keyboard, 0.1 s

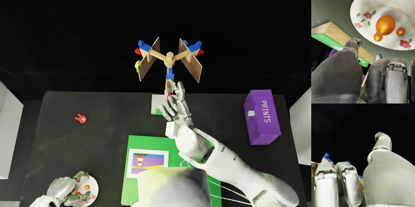R 50 843 494, -42 -63 65, 27 -77 -58, 93, tips -62 -45 199, -60 -153 199, -22 -77 99, -1 -79 92, 17 -86 81. L -292 1187 213, 52 84 15, -22 -3 97, 48, tips -50 70 198, -49 128 199, -20 76 100, 0 78 94, 19 84 83. Camera 1232, 0 90 45, 100 1 0

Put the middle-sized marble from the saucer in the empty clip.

R> z2 L> a1 r1 x17 thumb 2 5 -1 index 2 -4 -1
